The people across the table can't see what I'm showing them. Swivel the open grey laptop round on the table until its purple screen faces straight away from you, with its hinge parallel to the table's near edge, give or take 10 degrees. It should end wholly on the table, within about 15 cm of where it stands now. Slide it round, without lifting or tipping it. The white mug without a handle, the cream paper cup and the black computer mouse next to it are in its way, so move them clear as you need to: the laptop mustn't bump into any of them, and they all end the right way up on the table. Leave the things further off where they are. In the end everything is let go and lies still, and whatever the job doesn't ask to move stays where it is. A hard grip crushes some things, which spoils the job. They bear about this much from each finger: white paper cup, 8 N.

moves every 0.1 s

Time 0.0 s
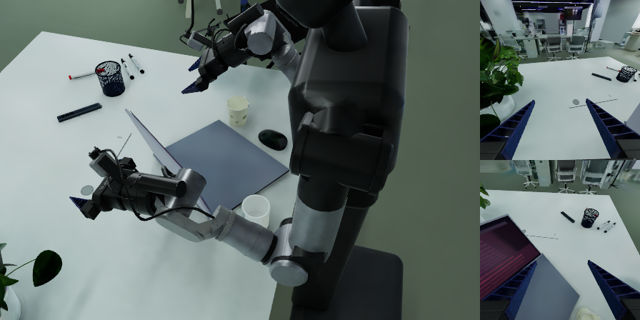C550 R461702500419558509512501599104e565698484 L409701405413525541542499591104e530698355

R501502502499498498500 L514505493497505497500
R502505504498496495500 L527510486495510495500
R503507509498495493500e497491536 L541516476491514492500
R504508510497494492500e498487543 L551520473489517490500e514470424
R506509511498494491500 L554520470488518490500e514461425
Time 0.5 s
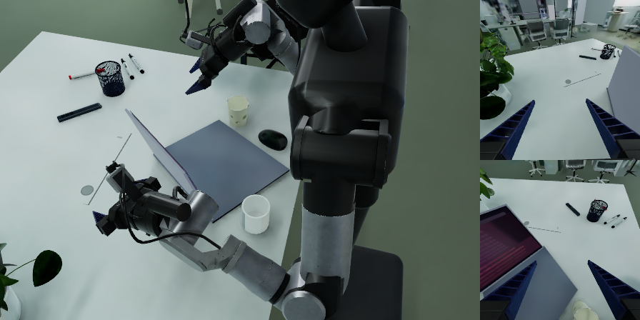C550 R463706503426567499503505600104e563694496 L428708396429542556563502578104e534690331

R505508509497494491500 L556521472488519490500
R507509510498493491500e496485530 L554520474488519490500
R510511514499493491500e502483533 L554520477488519489500
R514513513499494490500 L552518482487519488500
R517512511499494490500 L549517485487520488500
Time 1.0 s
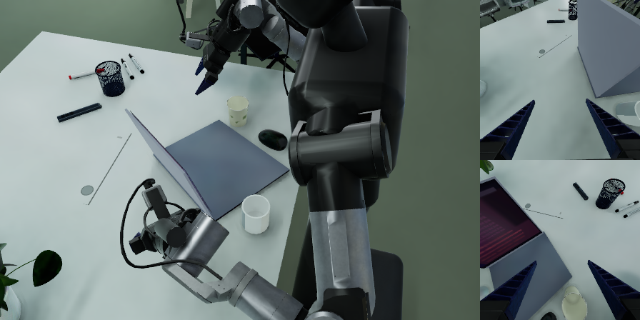C550 R468711507438578488493509599104e562688508 L454717386459565564585501552104e538670308

R520510510501494492500e511485523 L548515488487521489500
R522510510502495493500e518484525 L548516489487521488500
R525512509503496493500 L550516493487521488500
R526510507503496494500 L548515494487521488500
R527509506503496495500e523487515 L549513501487521488500
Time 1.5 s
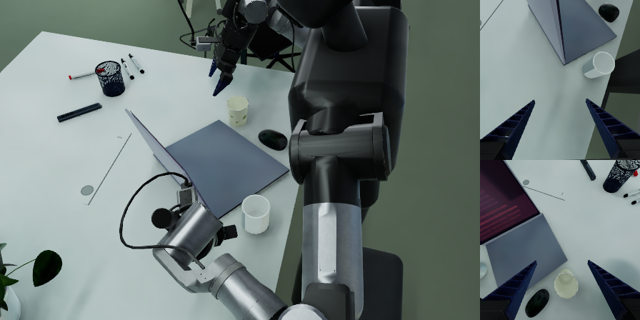C550 R481717511451586485484507598104e569682517 L482726381504585552598487513104e526660304

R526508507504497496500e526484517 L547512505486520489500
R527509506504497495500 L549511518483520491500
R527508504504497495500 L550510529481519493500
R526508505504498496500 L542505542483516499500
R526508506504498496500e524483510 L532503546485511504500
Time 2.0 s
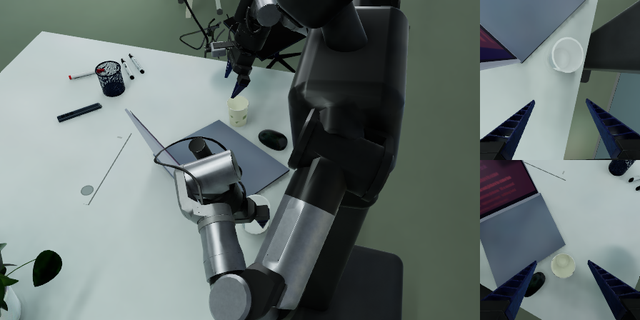C550 R493721514458590489480503598104e579678521 L504731391525595520597476493104e506669319

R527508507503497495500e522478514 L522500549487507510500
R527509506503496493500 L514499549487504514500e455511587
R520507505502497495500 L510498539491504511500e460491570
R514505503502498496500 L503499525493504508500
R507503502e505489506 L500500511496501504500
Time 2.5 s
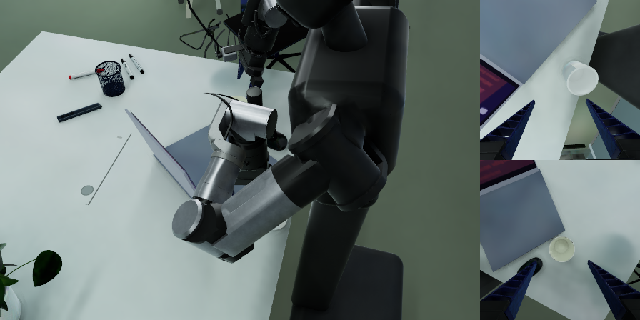C550 R505724516466594491475500597104e587671525 L512731413509600500599491491104e487675356

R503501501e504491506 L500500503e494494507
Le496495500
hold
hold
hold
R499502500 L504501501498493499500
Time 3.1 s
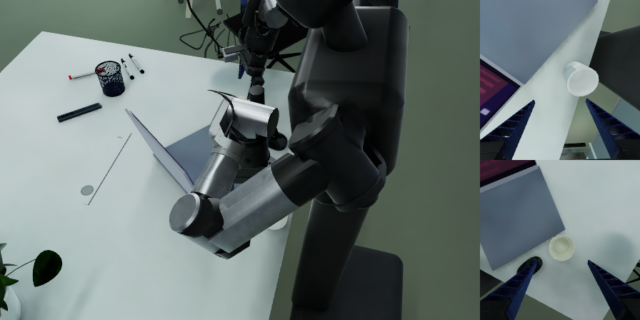C550 R505725517467594492475500597104e587669526 L512731413508600499599492493104e486673358

R499504500 L507501502496487497500
R498507499 L511501504494481495500e496497513
R497509499 L512502506492476495500e495495515
R497510499e501498501 L512502507492476496500
R497510499e501498501 L513502507492475495500
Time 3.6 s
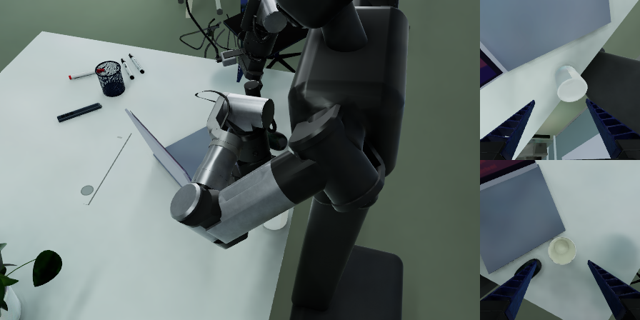C550 R504728516467594492475500597104e587669526 L517732415517598492595486529104e486674364

R499510500 L513502505492475494500e499499506
R498509499 L513503505492475494500e496495503
R495517498 L510513503495483497500
R491524497 L512522501497491498500
R491529496 L514529497498496499500e501501498
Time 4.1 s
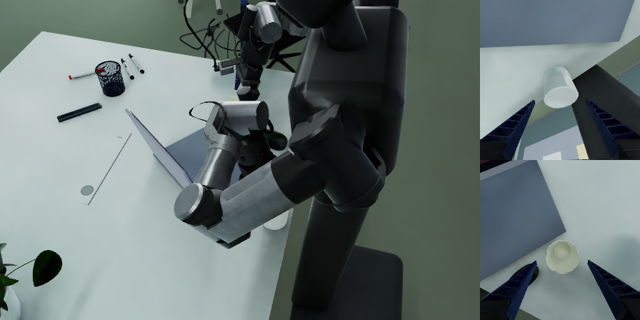C550 R501737516467594492475499597104e586672524 L525738417528595490576484562104e487676365

R489531497 L512532497e498498498
R492525497 L505526495
R494517497 L505518496
R497508499 L504509498
R499503499 L502503500e497496501
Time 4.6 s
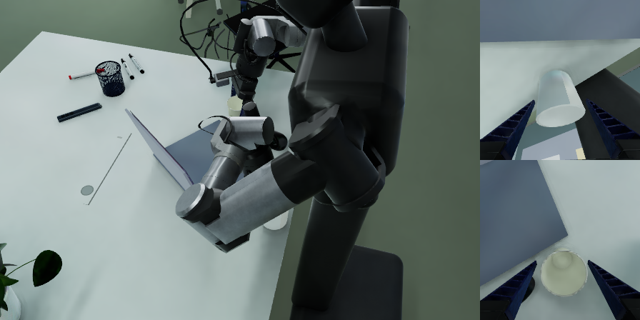C550 R499746515467594492475500597104e583676521 L528748416528595489576485563104e488676364

Le496495501
hold
hold
hold
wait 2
R499500500500500501469 L500500500500500500460
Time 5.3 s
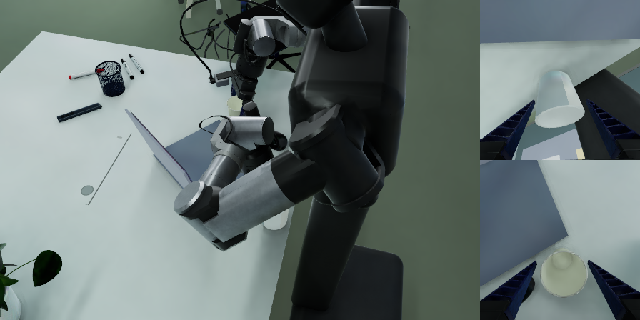C550 R498746515467594492475500597097e583676521 L528748416528595489576485563096e487675365

R500500500500500500469 L500500500500500500460
R501500500500500500482 L500500500500500500472
L500500500500500500478
L500500500500500500478
L500500500500500500478
hold
R500488500 L500490500
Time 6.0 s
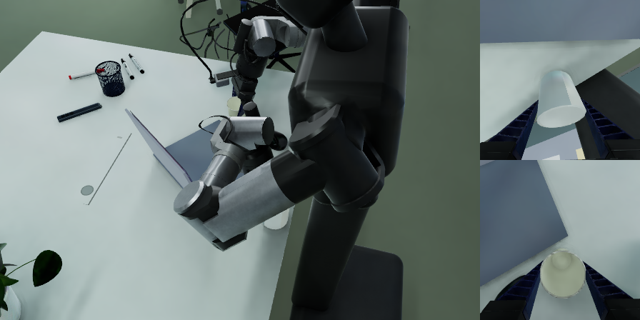C550 R498746514467594491475500597073e583676521 L528747416528595489576485563084e486674365

R500477500 L500480500
R497472509 L494474491501506500490
R495472516 L488475480501512500490e481472491
R492483528 L479486465500520500490e480468482
R490495536 L474496455501526501490
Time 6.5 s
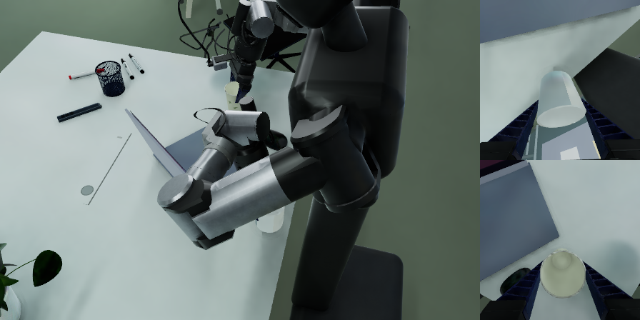C550 R497735520466594491474500597073e581671526 L523738407526595485586484548084e480665361

R490500539 L474499449500526501490
R490499538 L474499450500527500490
R491500537 L474500451499526500490e496473470
R490501536 L474501452500525501490e498472469
R493503527 L481502465500514501490
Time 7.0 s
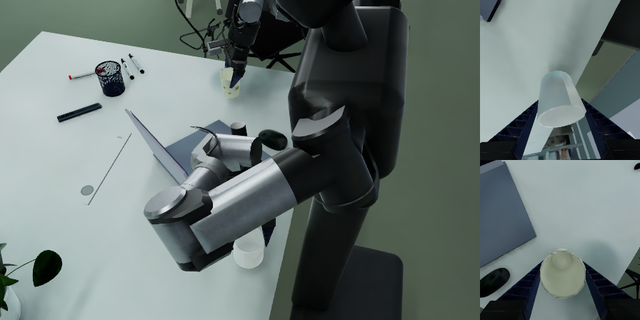C550 R492735541466594492474499597073e575668529 L508739379515595474599485500084e478652343

R495504518 L490503477
R498504508 L496503490
R499501503 L500501496
hold
hold
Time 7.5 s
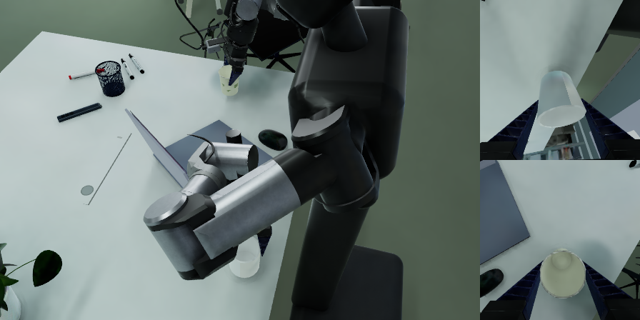C550 R491736544466594492475500597073e573667530 L506739375515595474599485500084e479650339

hold
R499510500 L500509500
R500521500 L500518500
R501524498 L501519500
R501520499 L501516499
R501512500 L501510500
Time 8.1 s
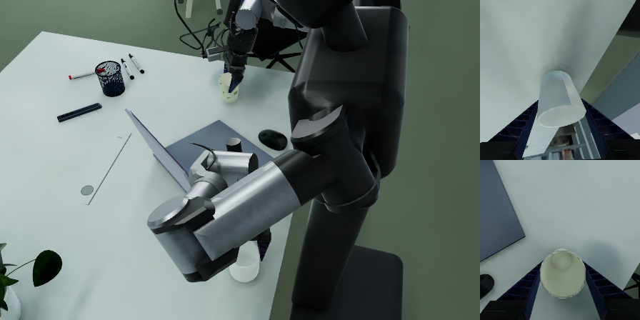C550 R491745544466594492475500597073e572671527 L506747375514595474599485499084e480654340

R501506500 L501505499
R500503500 L500502500
hold
hold
hold
hold
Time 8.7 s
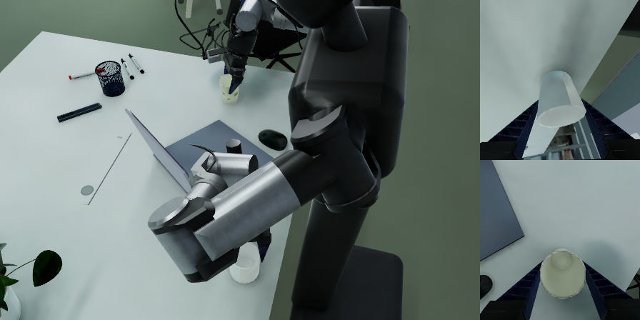C550 R491746544466594492475500597073e572671527 L506747375515595474599485499084e480655340

R500500500500500500530 L500500500500500500521
R500500500500500500530 L500500500500500500521
R500500500500500500518 L500500500500500500516
hold
hold
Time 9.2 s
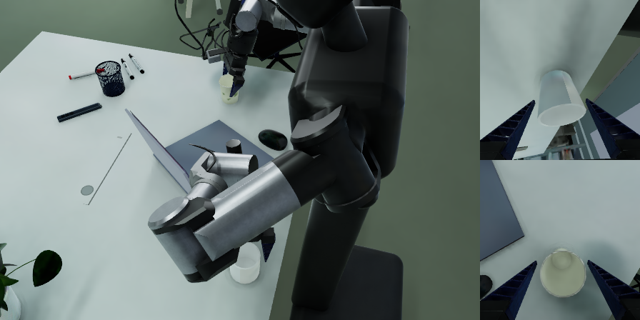C550 R491746544466594492475500597103e572671527 L506748375515595474599485499103e480655340

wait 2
R505484502 L497484505
R511469503 L495469509
R518458498500504498500 L490457514
R525456489500507496500 L490452514
R527476469500514491494 L491468511
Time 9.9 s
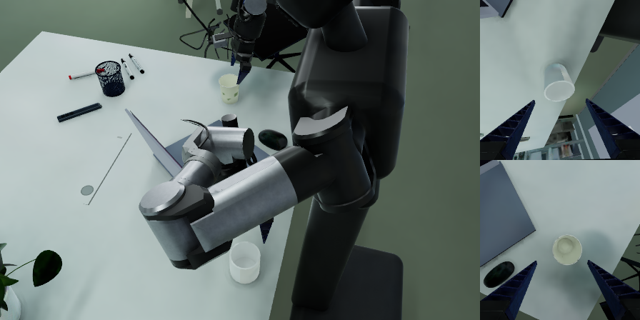C550 R498731542469595493481501598103e579665531 L504731379516595473599483499103e477647342

R529497452500522487494 L493487506
R529506443499522486492 L497493502499500500500
R529505443499522486494 L497493502e495486506
R528505444499522486493e485505498 L497494503500500500500e495485506
R527505444499522486495e482505499 L496494501
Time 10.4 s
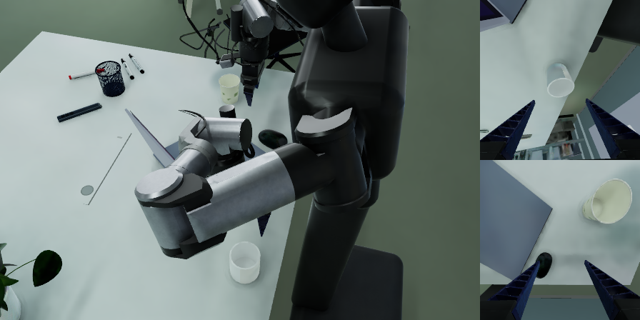C550 R515732513496600500532501595090e575669528 L503726381516595473599484499103e475641344

R529505446500522486500 L498493501
R528505443499522486500 L498493501
R522503457499516489500e481494504 L498494501
R516502473500510493500e487495503 L498495501501500501500e498489500
R508501488500505497500 L499497500e499490500
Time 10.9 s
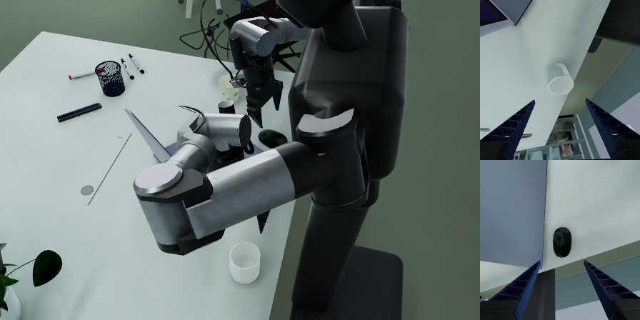C550 R526734491514599498560493580089e566670528 L502724382515595474599484499103e475639345

R503500496
hold
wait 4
R502512502
R504525504
R508531502500501499495
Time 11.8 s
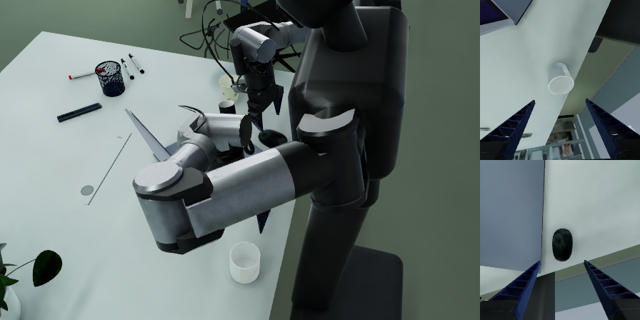C550 R526739492514599498560493580089e568671527 L502724382515595474599484499103e475638344

R508532500500501499495e503495504
R507532499e499494505
R507531502
R505524500
R505518499
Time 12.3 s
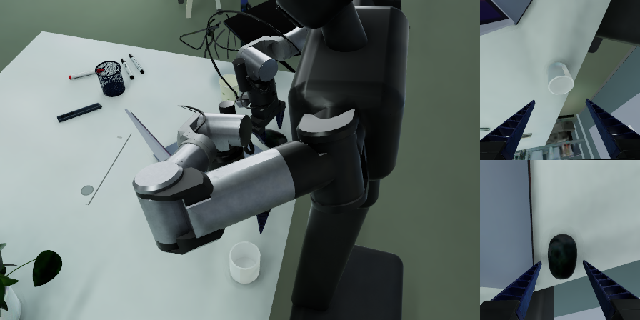C550 R529755491515599498560493580085e569671527 L502724382515595474599484499103e475638344

R502509500
R502503500e498498502
Re497497502
hold
hold
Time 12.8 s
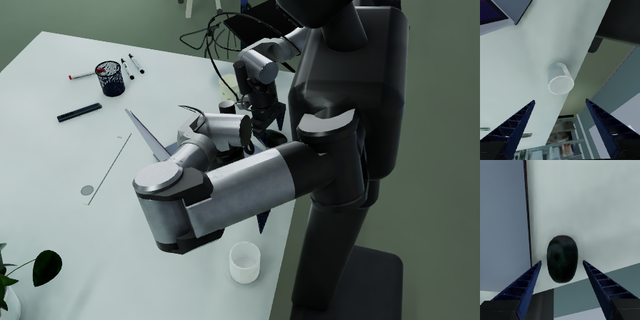C550 R530756491515599497560493580085e569671527 L502724382515595474599484499103e475638344

hold
R500500500500500500462
R500500500500500500462
R500500500500500500476
R500500500500500500486
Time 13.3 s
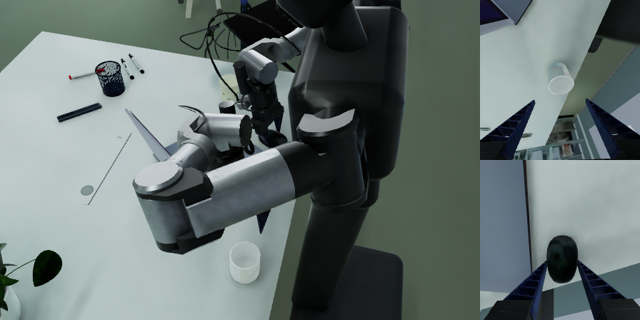C550 R530756491515599497560493580061e570671527 L502724382515595474599484499103e475638344

R500500500500500500486
R500500500500500500486
R500489500
R500478500
R501472513
R505471525
R511484543e518462520
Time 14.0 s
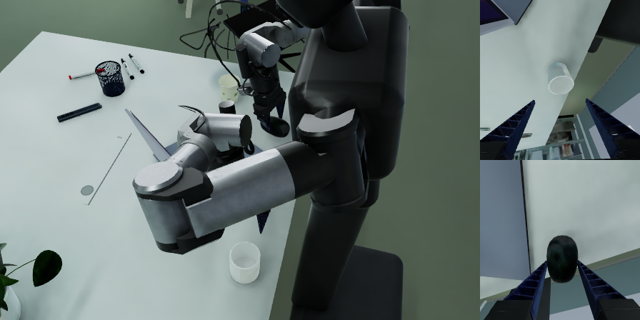C550 R532746499515599497560493580061e572663532 L502724382515595474599484499103e475638344

R515496553e523461517
R514503543
R508506526
R504504510
R502501504
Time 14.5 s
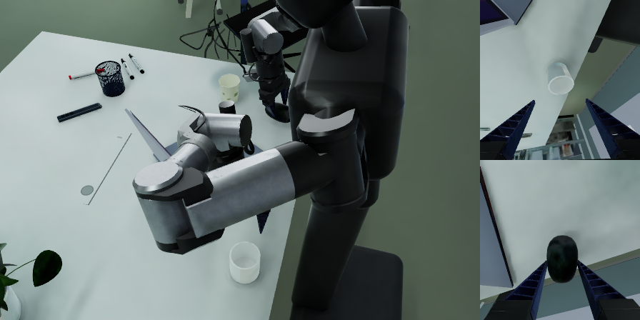C550 R536746514515599498560493579061e578653536 L502724382515595474599484499103e475638344

hold
hold
R500511500
R500521500
R501522499
R500519500
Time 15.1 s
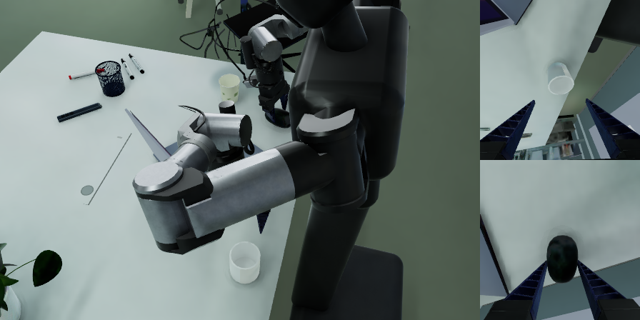C550 R536754514515599497560493580061e578657535 L502724382515595474599484499103e475638344

R500512500
R501506499
R500502500
hold
hold
hold
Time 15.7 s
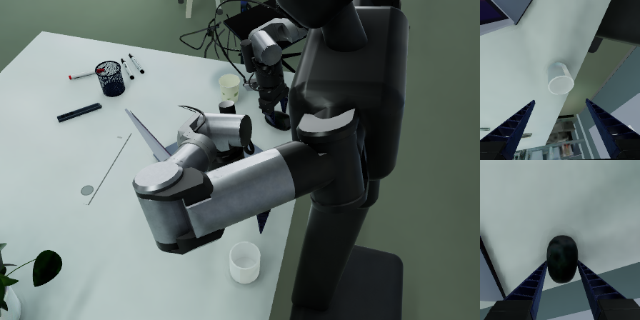C550 R536756514515599497560493579061e578659534 L502724382515595474599484499103e475638344

R500501500500500500540
R500501500500500500540
R500501499500500500532
R500500500500500500513
hold
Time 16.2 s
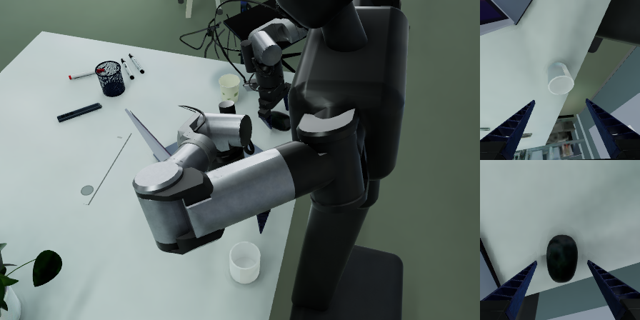C550 R536756514515599497560493580103e578658534 L502724382515595474599484499103e475638344

hold
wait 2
R497485500
R495470501
R487456500500498501500 L499498501501500500500
R483449497500496501500 L498497502502500499500
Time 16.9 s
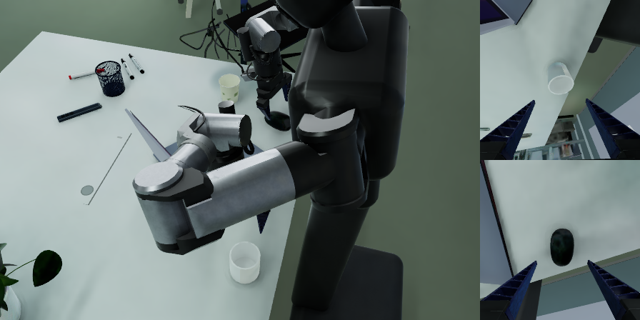C550 R535745513516599497560493580103e577653536 L502724382515595474599484499103e475637344

R472459489501486503500 L492489506508499497500
R464472481501477505500 L487482510514498496500
R461478474499473505500 L485481511516497496500
R460478475499473505500 L486483511517497496500
R460478475500474506500e458497495 L485487511519495498500
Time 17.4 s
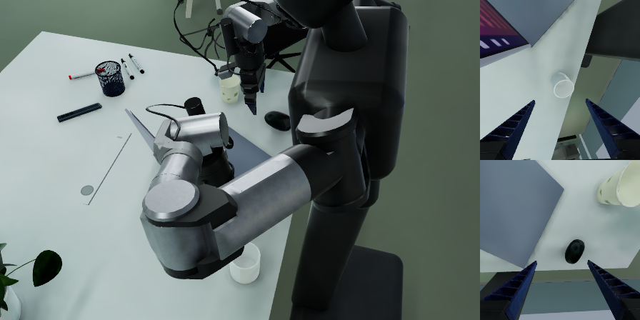C550 R515728503508600502521497598103e559654535 L496715387523597502597477497103e483628327

R460478476500474506500e457491494 L485490511521493500500
R460478475500474505500 L487492511522492500500
R460479476501475505500 L487494510522491500500
R461479476501474505496e460487488 L486497510522490500500
R461478476501475505500e463480488 L486500509522489501500
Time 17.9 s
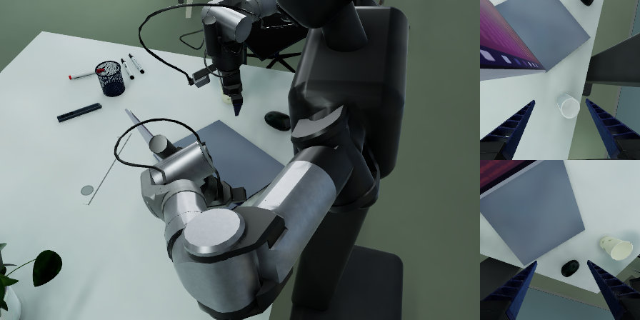C550 R495717490497600503473496596101e539650530 L489711394519587545598478501103e499621311

R461478476501475505500 L486501509522487502500
R461479475500475505500 L486502508522486501500
R462480477501475504500 L486504507521485501500
R462481477501476504500e472477483 L484506506519484501500
R462481476501476504500e474473483 L485505506518483502500
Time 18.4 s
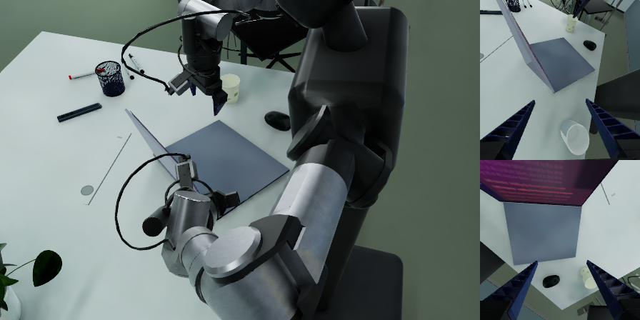C550 R475706477488599500432492573100e523642521 L483712400504565576596478514103e510624305

R461481477501475505500 L480501511522479504500e561578476
R461482475500475504500 L472500508524472506500e574583480
R460482475501475503500 L464498501523466507500e584581489
R461484475501476503500e479482474 L464498496517465508500e571558498
R461485475500476503500e481481474 L475497501511472506500
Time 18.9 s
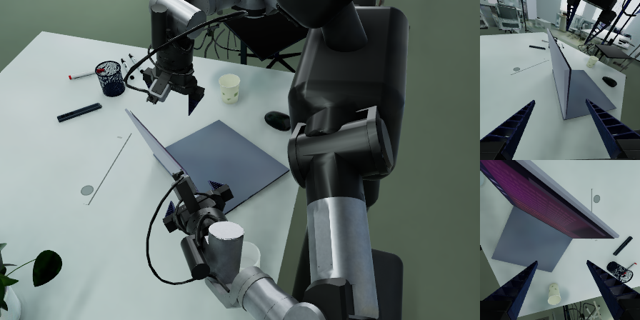C550 R454697463483598493406486533100e511634508 L470711406462536585586479547103e532653300

R461486476500476503500 L483493511507477507500
R462487475500476502500 L485494511504476507500
R471490481500482501500 L489494510502482506500e451496509
R479493487500489501500 L493497508501486504500e453500513
R489497494500495500500 L498499505500494502500
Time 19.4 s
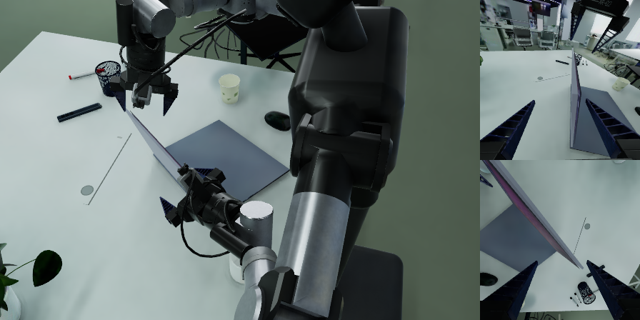C550 R440692454484598487401484499100e504630495 L463708410433526569567483572103e518654304

R497499498 L503500504
hold
hold
hold
R499515499 L498503499
R496528497 L497503498
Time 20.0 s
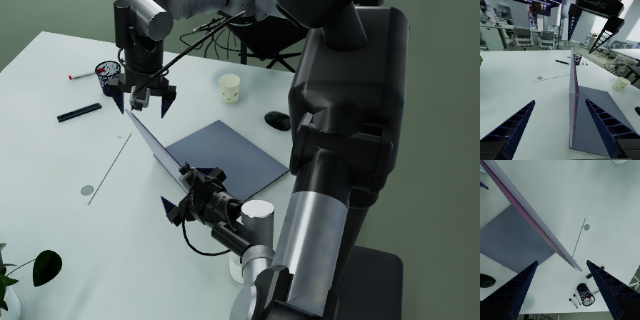C550 R439694453484598487401483499100e504630494 L463708410432526569567484572103e516654304

R496534497 L496503497
R496532498 L496502497e488493502
R496533499 L495503496e486492503
R497527499 L496502497
R502522500 L496503496
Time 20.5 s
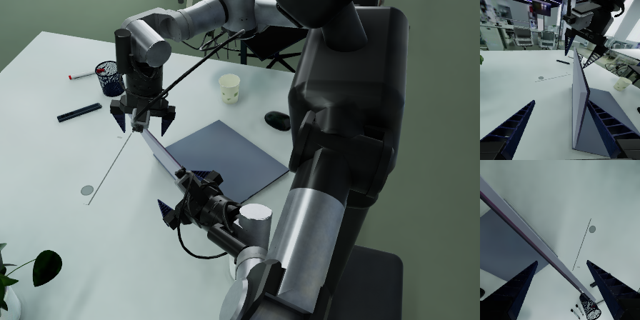C550 R437711452484598487401484499100e504638491 L461709408432526569567483572103e513651305

R505521502 L496505496
R506513508500502500500 L490504496
R505502513 L485501496e489494503
R501498514500503500500 L482498499500500502500e486494505
R499499514500505499500 L481498501499500503500
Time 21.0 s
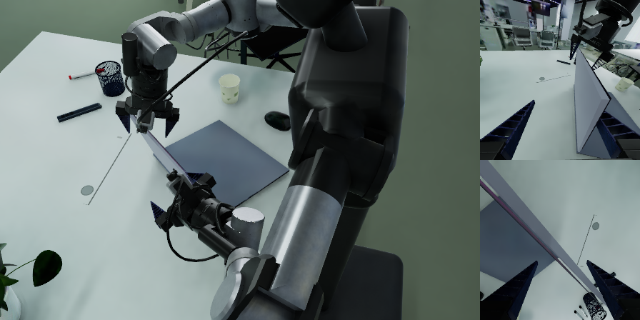C550 R438714455484598487401484501100e505641495 L457710408433526570568483571104e510650306

R499500518501506499500 L477497500499499503500
R500501522502507499500 L475496500499498503500
R502502524502507498500 L473496500499498504500
R504502525502507498500 L472496501499498504500
R505501525502507498500 L472496501499498504500
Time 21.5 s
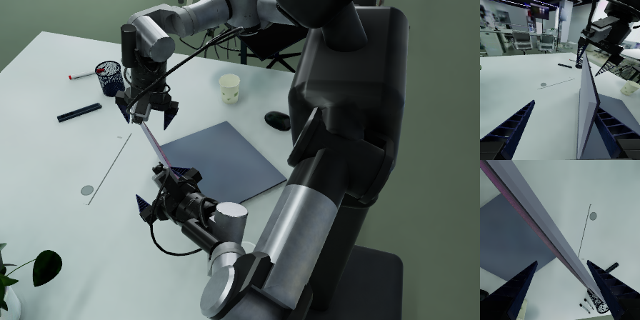C550 R437713463482598489402483512101e506640498 L447708412433523571570486570104e505651309

R506502525502507497500 L472496501498498504500e485498509
R507502524502507497500 L471496503498498504500e483497510
R508502524501507497500 L471496504499498504500
R510503524501507497495 L472496504499498504500
R511503524502507497495 L472497505499498503500
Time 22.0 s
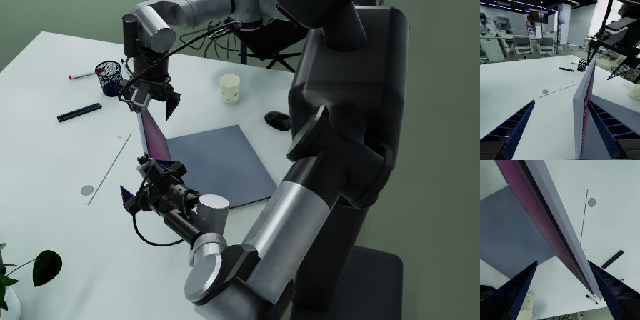C550 R438711473482598492404485522100e508639503 L437706417433521571571490570104e499652314

R512503523502507497500 L471496507499498504500
R513504522502507497500 L469496508499497504500e481498516
R516506525502509497500e509503515 L468495510499497504500e479496519
R518506526502508497500 L475494510498498504500
R517504521502507497500 L476496509498498504500
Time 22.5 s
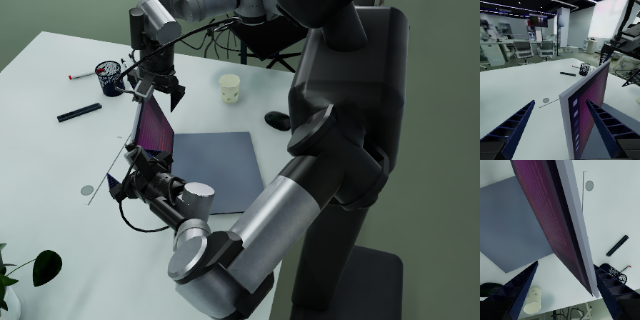C550 R441711482482598496407484533098e512638509 L428704425432518571571494570104e491652321

R517504519501507497500 L473498511498498504500e484500519
R518504518501506497500 L474495515499498504500e482498522
R518503515501506497500 L479495512499498504500
R519502514501506497500 L480496513499498504500
R519501513501506497500 L479495514499497504500e485497522
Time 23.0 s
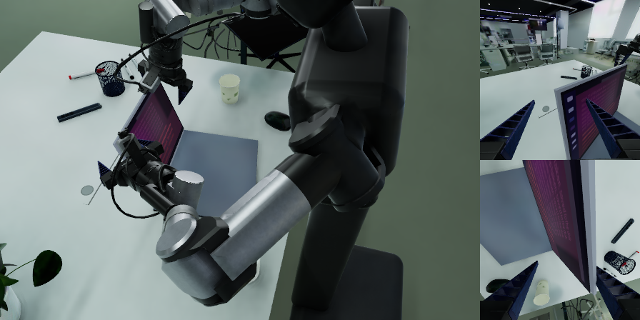C550 R447710490483599499411485543098e516638514 L422703432431516571571497570104e486653329

R500500500500500500500 L500500500500500500500
R500500500500500500500 L500500500
R501499501 L498499500
R502499504 L501499497
L501501498
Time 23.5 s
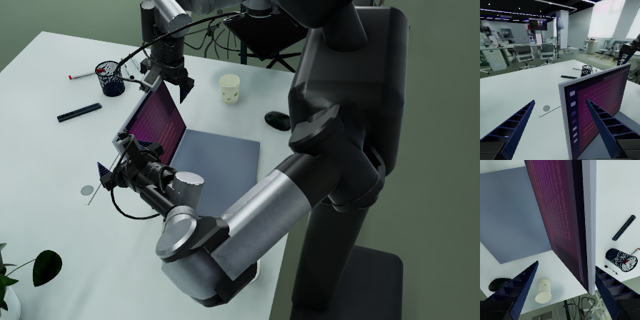C550 R448710491483599500411485544097e516638515 L422703431431516571571498570104e486653328

hold
hold
R496509497 L502507497500498501500
R492517494 L505512494499498502500
R493519492501501500500 L504516493498499503500
R494517493 L501515492498498503500e498503506
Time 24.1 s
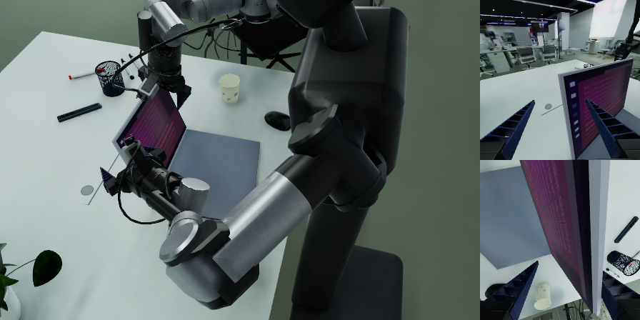C550 R445716488483599500412485545097e515640513 L423707429429514569570501572104e487655329

R502508497500503500500 L495510500e492497510
R510499502500505500500 L489501509499502500500
R512496506500507500500 L488496514
R513499507500508499500 L489496514499502500500
R512500507499508498500 L488495514
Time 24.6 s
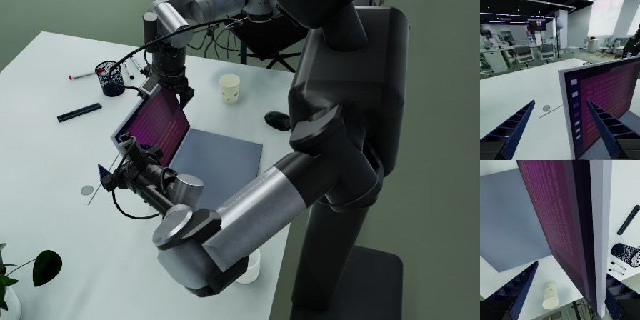C550 R449715490482598502418484555098e516640515 L420708435431516571572501569104e483654334

R513500506499508498500 L488494513499501500500e488489515
R514499506499509498500 L489493514499502500500e487487516
R514500505499508498500 L489493514
R514501504499508498500 L490494514499501500500
R515502503499507498500 L490494513499502500500
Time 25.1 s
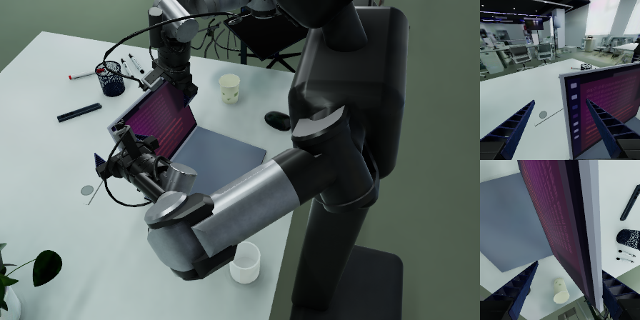C550 R453714494483598503428485567098e519640518 L418706441433517573574501567104e479651340

R516501504500507498500 L489495517e491491517
R515501504500508498500 L487495524498503499500e488490523
R514502503499507498500 L490490523499503501500
R514502500499506499500 L494496514499502500500
R515501501499507498500 L494496514
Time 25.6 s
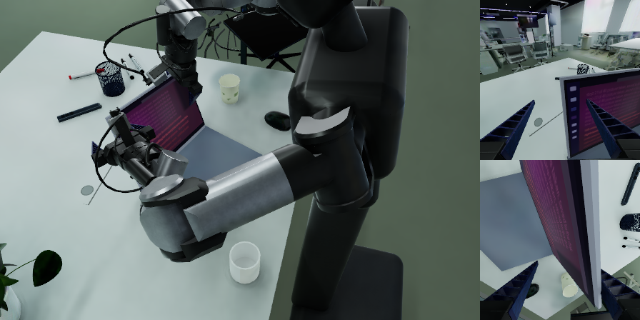C550 R458713496483598505437485576098e522639521 L415705449437520575577502564104e476648346

R515500500499507498500 L494495514500501500500
R514499500499507498500 L495495514500502500500
R514500500499506498500 L495494514e494491514
R515501502499507498500 L494495522499503500500e493491521
R514500500499507499500 L496492520499503501500
